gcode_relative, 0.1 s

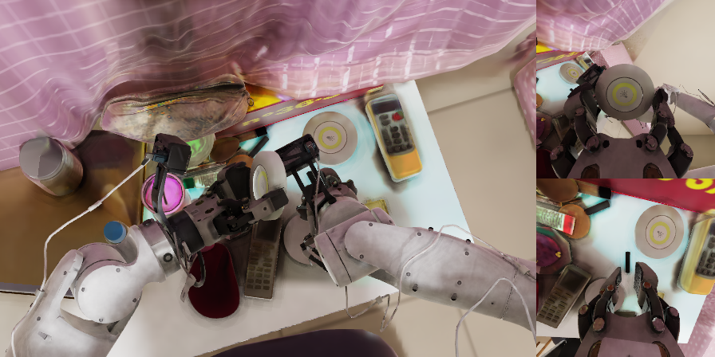R 414 -139 41, 54 6 -84, 27 -96 10, 22. L 389 -50 263, 34 -93 -13, -47 -29 83, 95. Camera 186 -8 1288, 20 -4 -98, -21 -98 0

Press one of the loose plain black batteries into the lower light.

T1 G91 G1 X1.2 Y-0.5 Z1.0 A-0.1 B-0.2 C0.1 S20.9
T2 G91 G1 X-0.1 Y-0.7 Z0.2 A-4.1 B10.5 C1.0 S54.5
